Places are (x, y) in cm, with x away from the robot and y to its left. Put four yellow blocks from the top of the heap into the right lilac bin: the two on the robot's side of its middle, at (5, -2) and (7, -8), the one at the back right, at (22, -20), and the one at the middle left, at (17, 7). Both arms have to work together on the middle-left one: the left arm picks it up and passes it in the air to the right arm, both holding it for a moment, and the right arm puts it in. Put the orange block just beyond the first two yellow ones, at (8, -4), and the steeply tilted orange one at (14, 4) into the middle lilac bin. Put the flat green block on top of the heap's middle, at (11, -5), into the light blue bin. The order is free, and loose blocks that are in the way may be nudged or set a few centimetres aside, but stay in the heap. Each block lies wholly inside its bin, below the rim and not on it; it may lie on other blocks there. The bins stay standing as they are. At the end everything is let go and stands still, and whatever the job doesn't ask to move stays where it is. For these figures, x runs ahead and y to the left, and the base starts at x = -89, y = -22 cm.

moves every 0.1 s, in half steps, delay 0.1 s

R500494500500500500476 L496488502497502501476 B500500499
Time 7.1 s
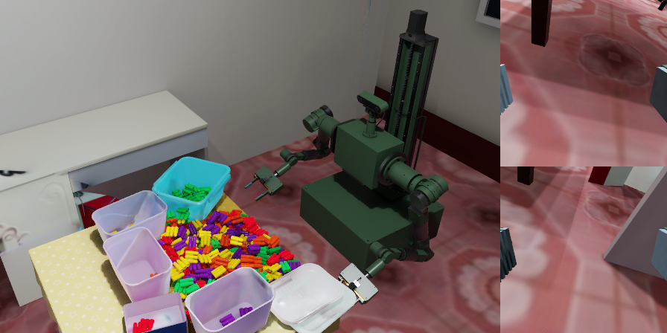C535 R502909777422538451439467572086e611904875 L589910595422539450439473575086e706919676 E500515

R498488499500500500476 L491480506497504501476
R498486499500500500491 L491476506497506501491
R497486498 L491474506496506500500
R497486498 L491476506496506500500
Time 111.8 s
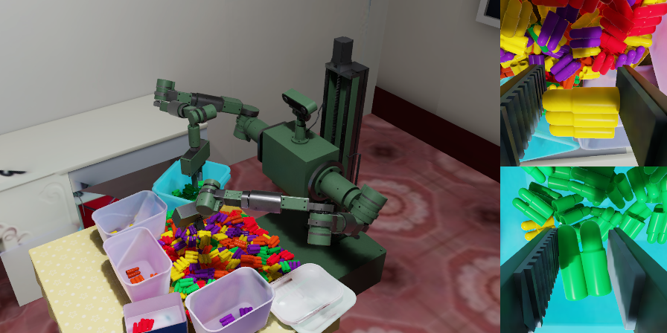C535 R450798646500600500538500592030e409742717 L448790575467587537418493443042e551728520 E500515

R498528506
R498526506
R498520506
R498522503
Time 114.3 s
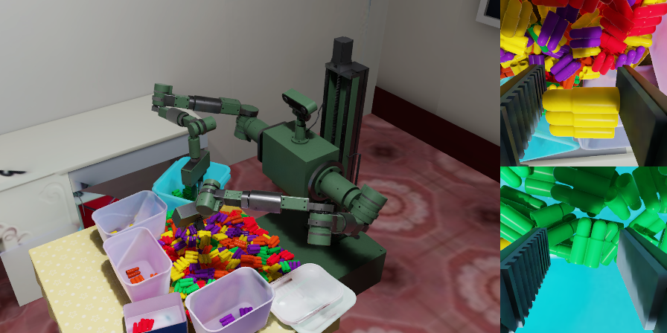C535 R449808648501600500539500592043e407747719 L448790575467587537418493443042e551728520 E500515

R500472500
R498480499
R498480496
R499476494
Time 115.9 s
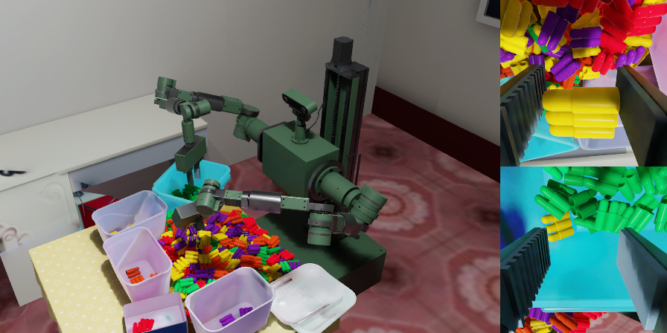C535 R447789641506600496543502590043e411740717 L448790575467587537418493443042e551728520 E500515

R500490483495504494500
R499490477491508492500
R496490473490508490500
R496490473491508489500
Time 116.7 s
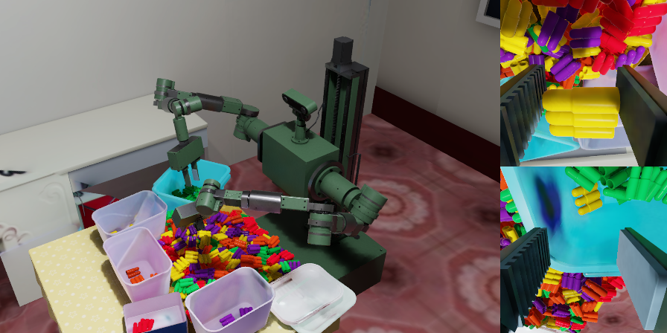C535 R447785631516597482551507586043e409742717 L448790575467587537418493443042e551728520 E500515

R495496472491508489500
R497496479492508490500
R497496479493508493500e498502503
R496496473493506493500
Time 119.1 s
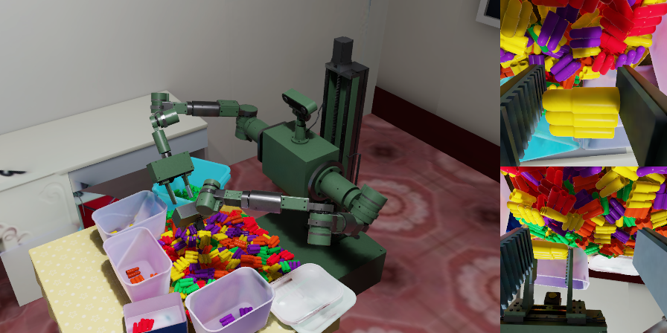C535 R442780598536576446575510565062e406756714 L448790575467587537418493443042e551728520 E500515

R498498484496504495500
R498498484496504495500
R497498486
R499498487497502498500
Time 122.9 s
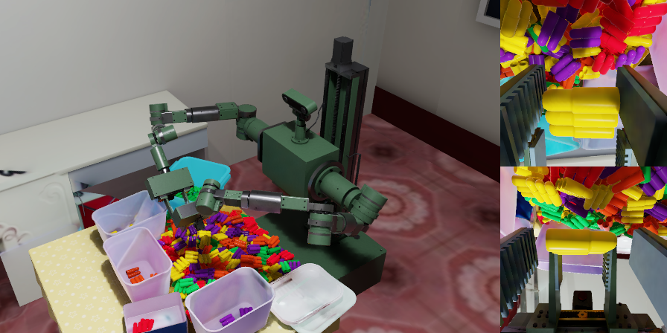C535 R444785582539566436581508558058e406765707 L448790575467587537418493443042e551728520 E500515

R505506493
R503506495
R503506495
R503504495
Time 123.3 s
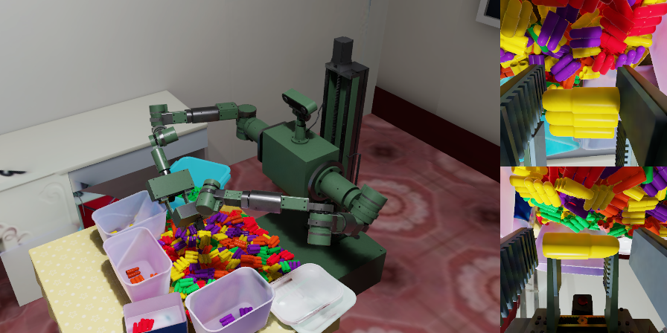C535 R444786581539566436581508558058e406765706 L448790575467587537418493443042e551728520 E500515

R502502497
R501502498498500499471
R500500500498500499471
R498500499500500500488
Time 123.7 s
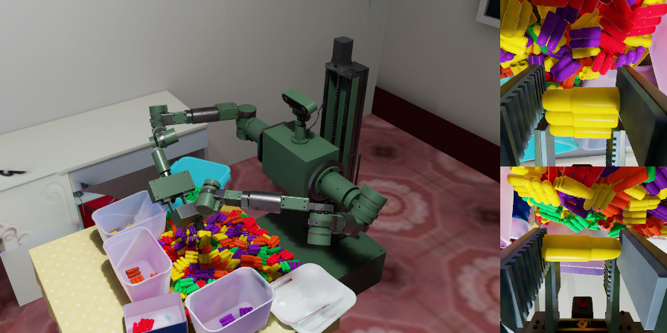C535 R445787580540565435581508558042e406766706 L448790575467587537418493443042e551728520 E500515

R500500500500500500488
R500498500500500500488
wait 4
L502500501502500501514
L500500500502500501514
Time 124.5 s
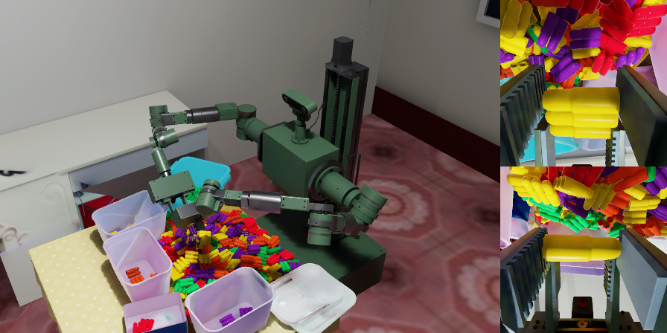C535 R445787580539565435581508558042e406766706 L448789575466586537418492443050e551728520 E500515

L500500500500500500505
hold
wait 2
R494494508 L503490495
R489486517 L508480491
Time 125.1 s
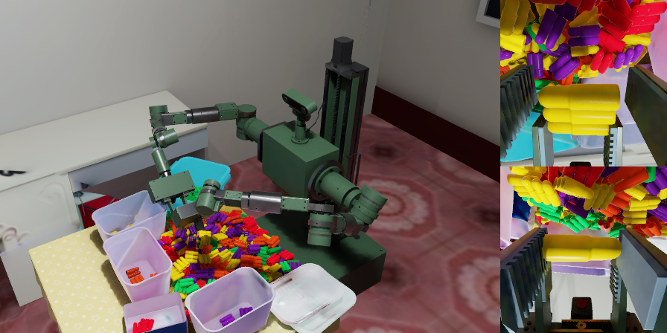C535 R445787581540565435581508558042e406766706 L448790575466587537418493443055e552728520 E500515

R488484518 L508478491
R483488515502500504490 L506478487
R478492514505502506490 L507480483
R478494514507502507490 L507480483498498499500
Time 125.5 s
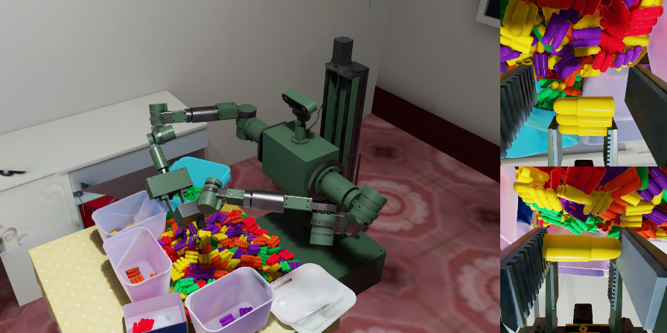C535 R441785584538567437581508558042e406764708 L450786573467587537418493443055e554727519 E500515

R478494511506500509490 L505480482
R480494511505500506490 L506482485
R480496511507500507490 L504486481497496498500
R476500510508502510490 L502488475493492495500
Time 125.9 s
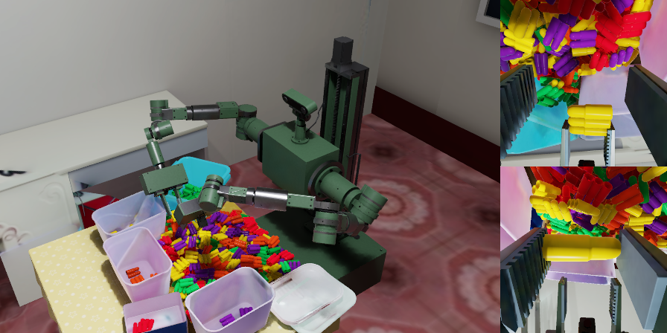C535 R436784587534573440581510558042e407760708 L452781569467587536419493442055e555725519 E500515

R474500509508502510490 L501488474495492497500
R475500512509500511490 L500490476496494495500
R479498510509500508490 L500492478496494495500
R480498508507502507490 L500492478495494497500
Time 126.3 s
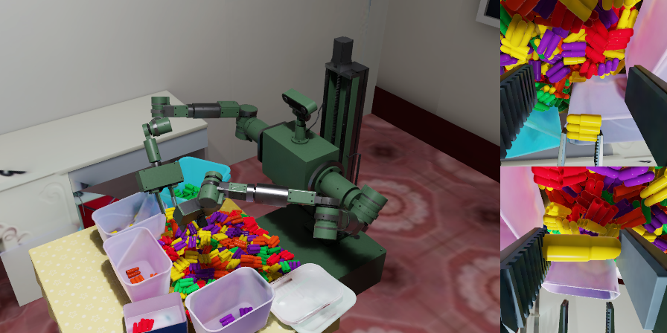C535 R431784589528579445581512558042e408756707 L452779564468590531422494438055e555723521 E500515

R477500509508502510490 L501492474493492495500
R474500509508500510490 L501492474495492494500
R473500511508500510490 L500492476495492494500
R479500510507502507490 L500494478495492497500
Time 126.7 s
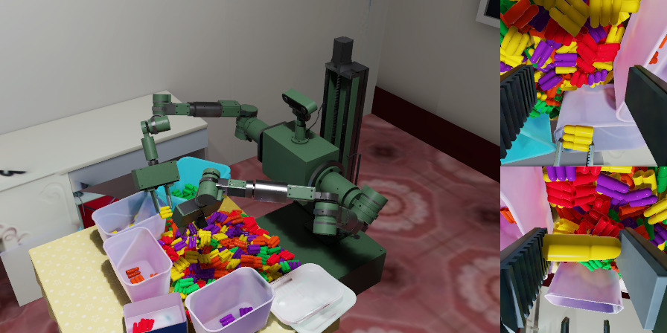C535 R425784592521584449580515558042e409752706 L452777558470592525425494434055e555721524 E500515

R480498508507502507490 L500492478495494497500
R476498510508500510490 L498492474493494495500
R476500510509500511490 L499494473493494495500
R473500511510502510490 L501492474496492495500
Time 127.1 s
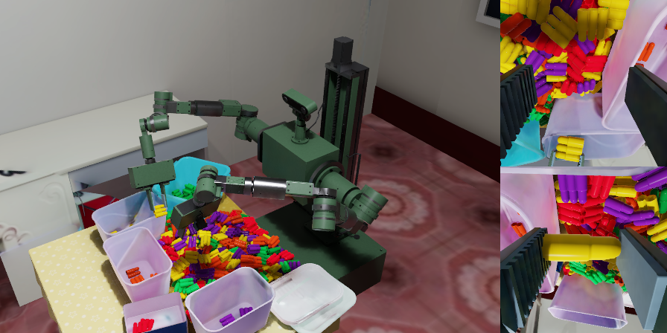C535 R420784594515588455580516558042e411749705 L451776553472594520428493431055e553720526 E500515

R480498508507502507490 L500492478498494496500
R480498508506500509490 L500494478495496497507
R476500510508500510490 L498494474495494497507
R473500511509502508490 L498492474495494497500
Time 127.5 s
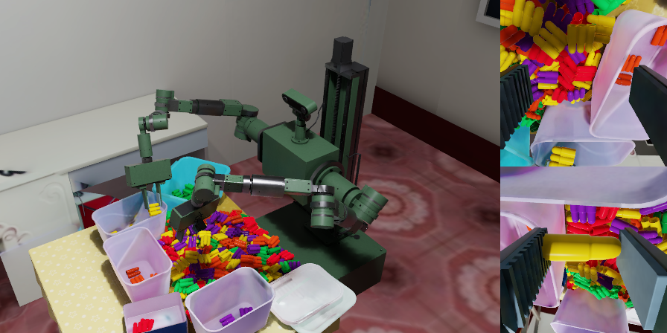C535 R415784596509591460579518559042e413746703 L451774547474595516432493427062e552719528 E500515

R473500511508502510490 L501492474496494495500
R480500508506500509490 L500494478498494496500
R480500508509500508490 L499494477497494498500
R476500510510502510490 L500494476495496497500
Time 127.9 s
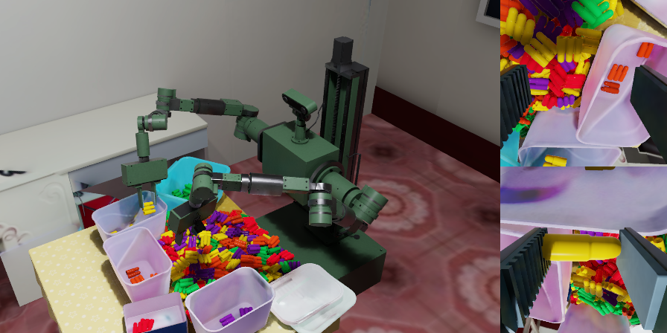C535 R409785598502594465578520559042e415744701 L451773542476596512435493424062e550718530 E500515

R476500510511502512490 L500494476495496497500
R473500511511502512490 L500492476495494497500
R484500506507500507490 L500494483
R485506504508500510490 L500496486499498497500
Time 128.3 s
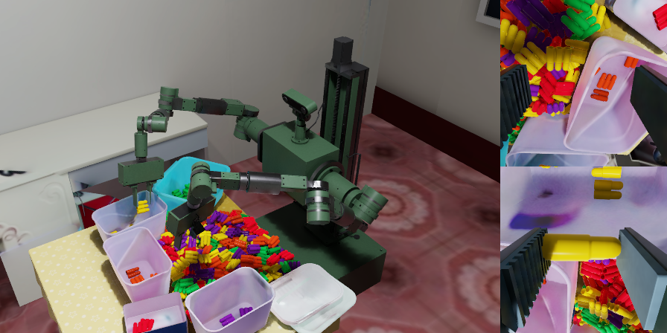C535 R405785600495596472577522560042e418741698 L451771537478597508437492422062e549718531 E500515

R478512507512502515490 L500496483498496496500
R476512508513502516490 L500496483497496498500
R482510505511502512490 L501496488
R489514502505500503490 L500498493
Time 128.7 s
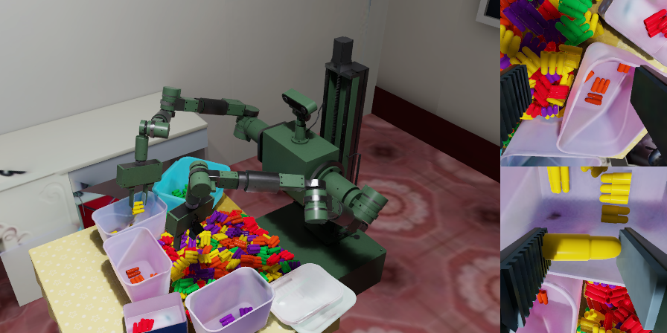C535 R400787601484597481575525561042e419741695 L451770534479598506439492421062e547718532 E500515

R490522500
R487524501
R486524500
R490520500
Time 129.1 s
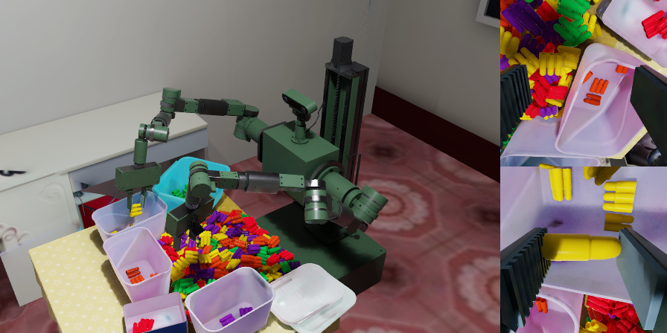C535 R398791601484597481575525561042e419742694 L451770534479598506439492421062e547719532 E500515

R494522498
R495526497
R495526497
R495526497
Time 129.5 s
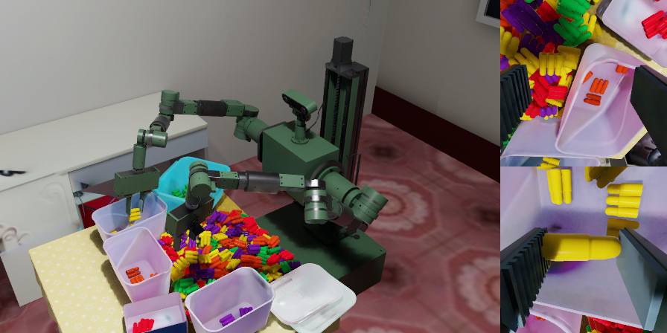C535 R397796601484597481575525562042e418745694 L451770534479598506439492421062e547719532 E500515

R497522498
R498524496
R499526494e498504499
R499526494e498504499
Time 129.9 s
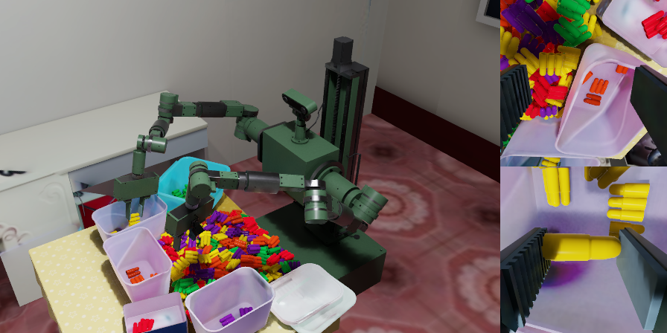C535 R396801600484597481575525561042e417747694 L451770534479598506439492421062e547719532 E500515

R499526494
R501522496
R499522497
R499526494
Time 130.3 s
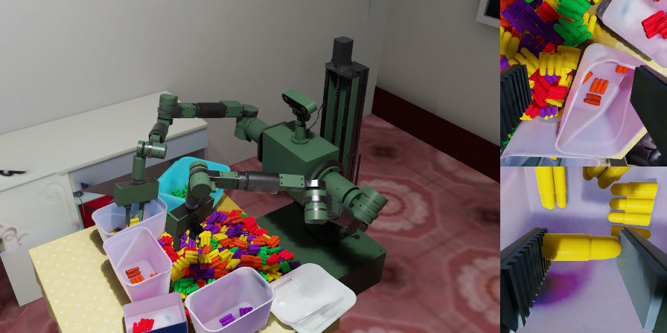C535 R395806599484597481575525561042e416749694 L451770534479598506439492421062e547719532 E500515

R501528496
R501524496
R499524494
R499526494
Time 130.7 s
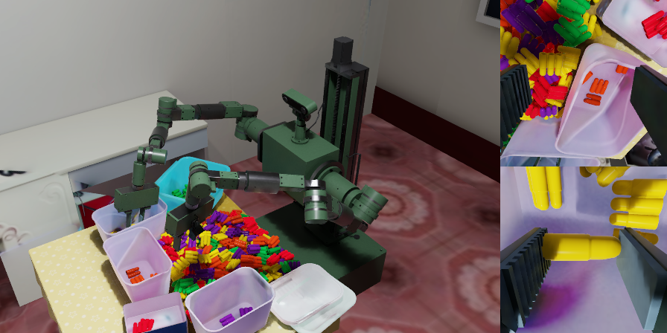C535 R395812598484597481575525561042e416752694 L451770534479598506439492421062e547719532 E500515

R501524496
R501520496
R501518496
R501512498500500500514
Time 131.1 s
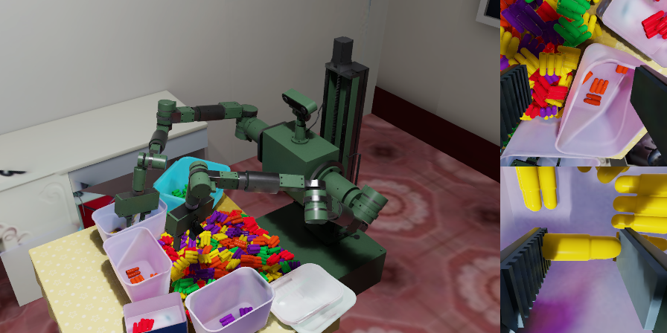C535 R395816597484597481575525561042e415754693 L451770534479598506439492421062e547719532 E500515

R500504500500500500512
hold
hold
hold
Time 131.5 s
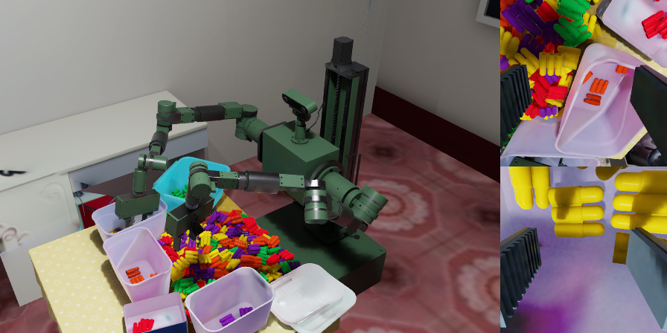C535 R395817597484597481575525561054e415754693 L451770534479598506439492421062e547719532 E500515

hold
R501488503
R501476506
R499474504
R499474504
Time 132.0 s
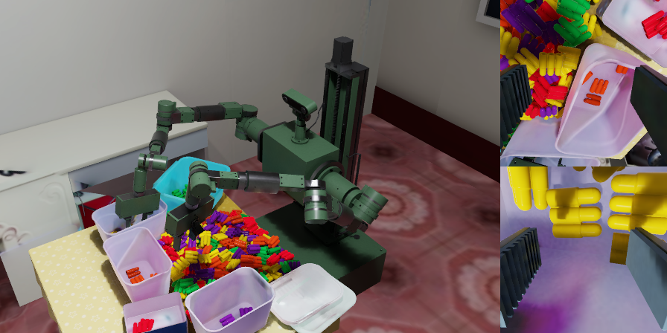C535 R396815597484597481575524562054e415753693 L451770534479598506439492421062e547719532 E500515

R501474506
R498472506
R500472507
R500472507
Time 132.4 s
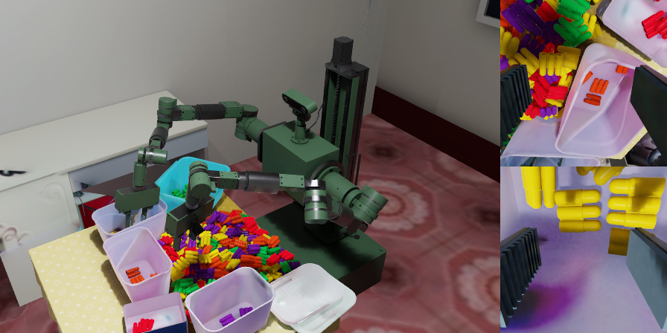C535 R396810599484597482575524562054e416751694 L451770534479598506439492421062e547719532 E500515

R499480504
R503480502
R504474505
R504472505
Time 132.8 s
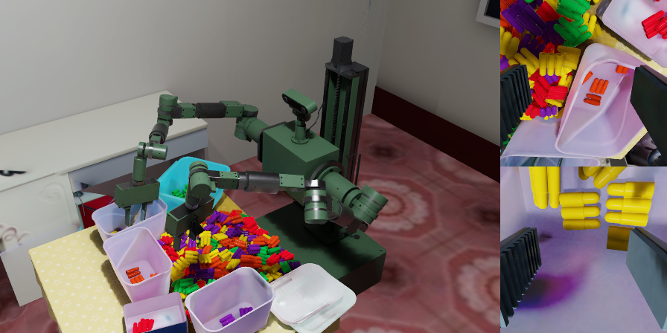C535 R396805600484597482575524562054e417748694 L451770534479598506439492421062e547719532 E500515

R504472505
R504472505
R504472505
R504472505
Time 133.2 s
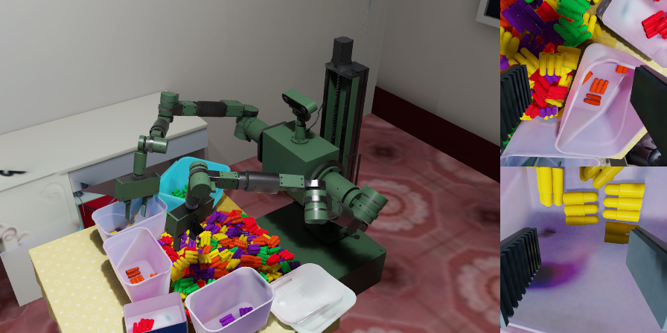C535 R397799601484597482575524562054e417745695 L451770534479598506439492421062e547719532 E500515

R503482502
R506484502500498500500
R513480502500496500500
R516476501500494500500
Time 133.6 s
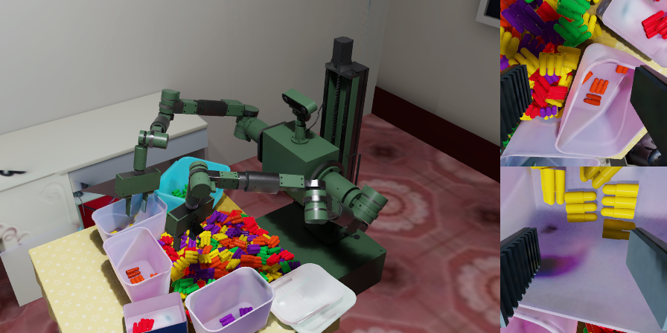C535 R398795602484597481574524562054e418743695 L451770534479598506439492421062e547719532 E500515

R515476503
R515476503500496500500
R513480502498494499500
R517484500499488497500
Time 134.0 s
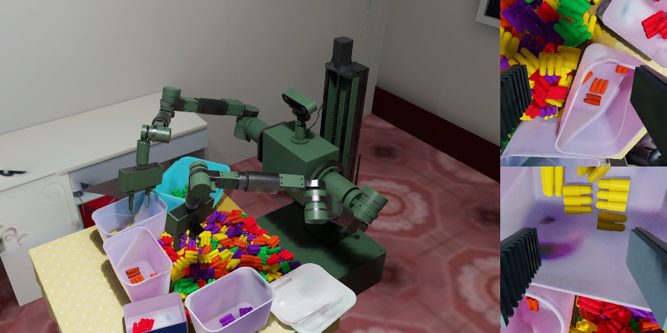C535 R402790602485597480572524565054e419741696 L451770534479598506439492421062e547719532 E500515

R523486499501480496500
R524486500499478494500
R517490500499486497500
R516492498499488497500
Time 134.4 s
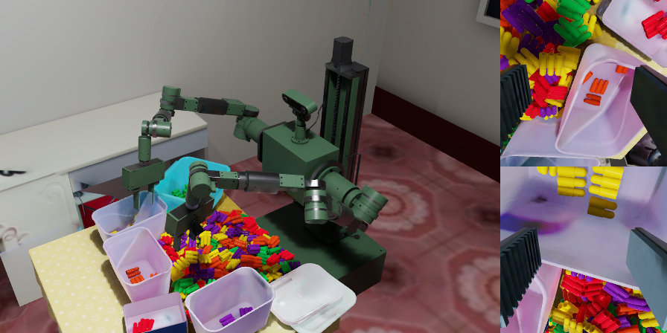C535 R406788602491597479563522574054e419740697 L451770534479598506439492421062e547719532 E500515

R524494497498482496500
R527494496499480494500
R523492499501484496500e504492501
R524496497499484497500e504492501
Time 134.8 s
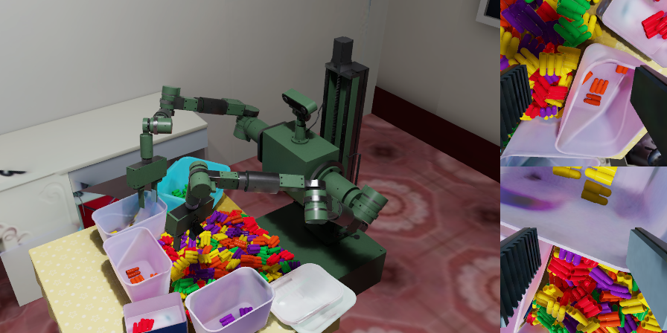C535 R411786602498597478553520582054e419740697 L451770534479598506439492421062e547719532 E500515

R527498496499480497500
R529498496499478494500
R519498496499484497500
R518500498499486497500
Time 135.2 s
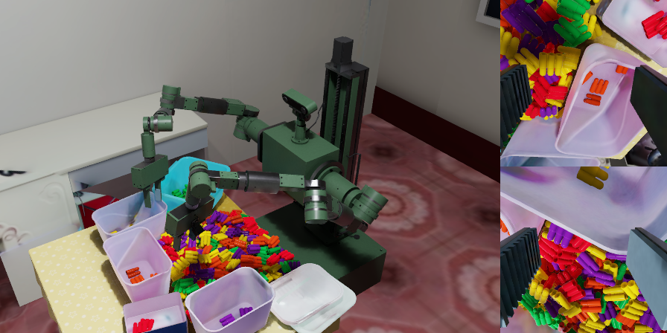C535 R416785601502597476541520589054e419740697 L451770534479598506439492421062e547719532 E500515

R527502496499480494500
R528502495499478494500
R518500498499486497500
R518502498499486497500
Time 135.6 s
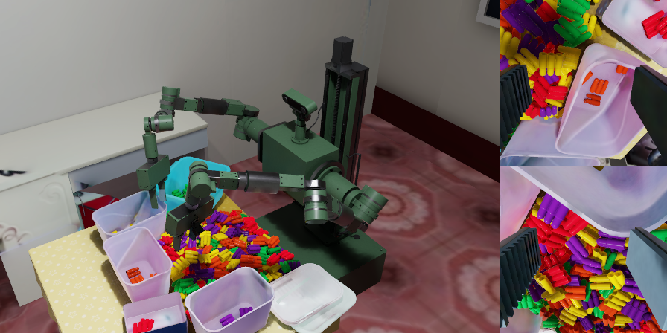C535 R421785600508597477529520593054e419741695 L451770534479598506439492421062e547719532 E500515

R525504495501482496500
R528506495501480496500
R524504497499484497500
R524504497499486497500
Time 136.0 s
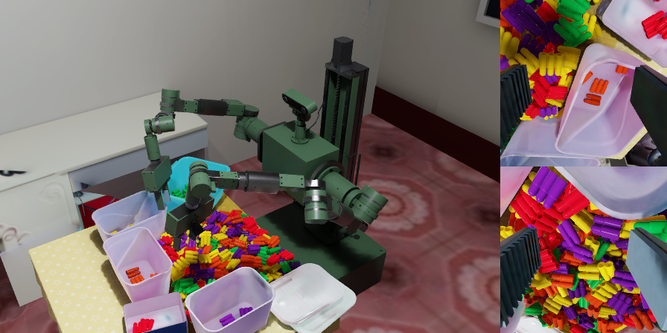C535 R426786599514597478517519597054e419742694 L451770534479598506439492421062e547719532 E500515

R525506495499482494500
R527508496499482494500
R527506496499482497500
R527506496499482497508
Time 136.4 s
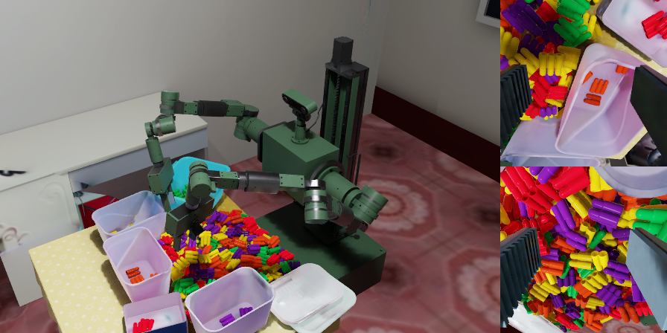C535 R432787598520596480504520598054e420744692 L451770534479598506439492421062e547719532 E500515

R527508496501484496508
R527510496501484496500
R527510496499484497500
R518506498499488497500
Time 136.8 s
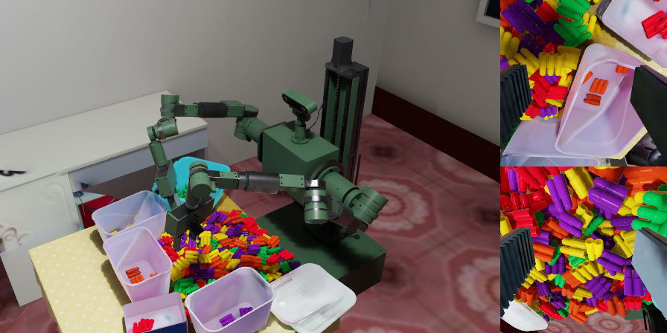C535 R438789598525595483492520598062e421746689 L451770534479598506439492421062e547719532 E500515

R518506498499488497500
R524510497499486497500
R527510496499486497500
R527510496499486497500
